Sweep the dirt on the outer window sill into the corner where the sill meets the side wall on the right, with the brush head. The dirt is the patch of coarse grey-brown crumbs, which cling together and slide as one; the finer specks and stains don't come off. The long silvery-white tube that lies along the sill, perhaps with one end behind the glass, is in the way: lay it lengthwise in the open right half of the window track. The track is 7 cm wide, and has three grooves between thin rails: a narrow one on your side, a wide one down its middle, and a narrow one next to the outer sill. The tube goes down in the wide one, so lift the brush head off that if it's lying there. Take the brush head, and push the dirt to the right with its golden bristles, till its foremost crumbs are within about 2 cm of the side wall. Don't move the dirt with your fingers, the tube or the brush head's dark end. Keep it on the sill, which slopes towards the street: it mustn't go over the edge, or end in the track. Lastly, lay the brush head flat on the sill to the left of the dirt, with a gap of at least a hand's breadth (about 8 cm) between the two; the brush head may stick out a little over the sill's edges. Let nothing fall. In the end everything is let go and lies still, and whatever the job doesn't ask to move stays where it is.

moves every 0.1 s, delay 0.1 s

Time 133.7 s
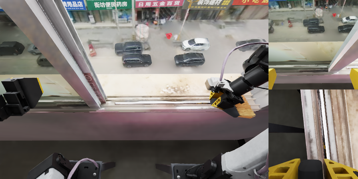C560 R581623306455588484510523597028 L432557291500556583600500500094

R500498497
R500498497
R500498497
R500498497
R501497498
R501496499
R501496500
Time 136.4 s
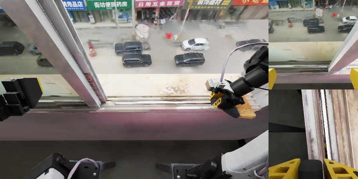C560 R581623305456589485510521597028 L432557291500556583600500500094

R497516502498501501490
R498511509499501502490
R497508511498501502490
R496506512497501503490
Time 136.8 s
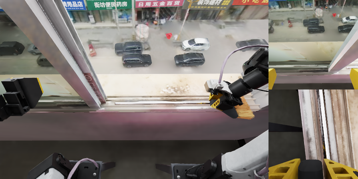C560 R581625305457589486511520597028 L432557291500556583600500500094

R497503514498501503490
R495502514498500503490
R493502514498500503490
R493503515498500503490
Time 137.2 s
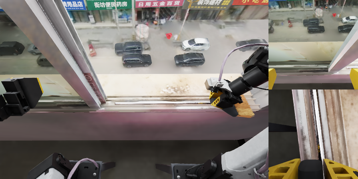C560 R582625308457589486512521597028 L432557291500556583600500500094

R493503515498500503490
R493504515498499503490
R493504513499499503490
R493505512500498503490
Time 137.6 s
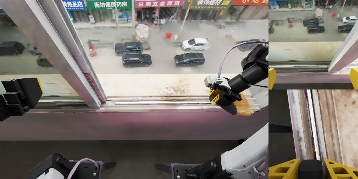C560 R582625310457589485514523596028 L432557291500556583600500500094

R495502510501497502490
R498500509502497501490
R498500509502497501490
R497500509502497501490
R497500509502497501490
R497500509502497501490
R497500509502497501490
R497500509502497501490
R497501509502497501490
R497503504
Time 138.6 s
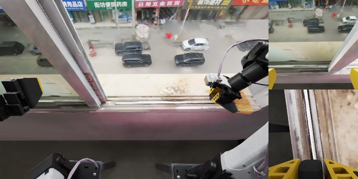C560 R582624312457589486513521597028 L432557291500556583600500500094

R497504500
R498504500
R498504500
R498504500
R498504500
R498503500
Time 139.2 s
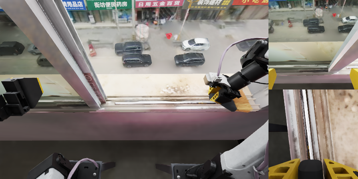C560 R582624312457589487511520597028 L432557291500556583600500500094

R499503499
R499501500
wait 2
R496488502501501500490
R493475504
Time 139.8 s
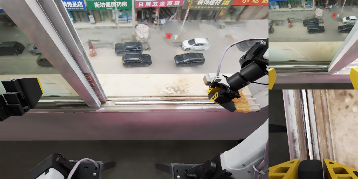C560 R581624312457589486511521597028 L432557291500556583600500500094

R481471512503500500490
R472471521505500499490
R461484528505500499490
R456496532503501499490
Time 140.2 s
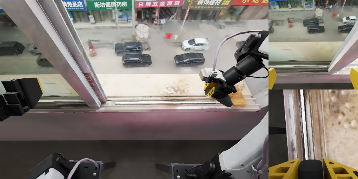C560 R573620318457589485506520598028 L432557291500556583600500500094

R454500534503501498490
R454501534503502498490
R455504532501503499490
R455505531501503499490
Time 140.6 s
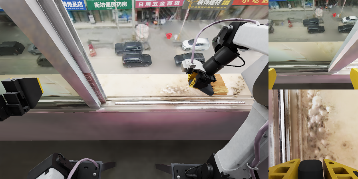C560 R557620329460591488501513599028 L432557291500556583600500500094

R464513527501503499490
R471521522501503498490
R485531507497504499490
R495537495494504499490
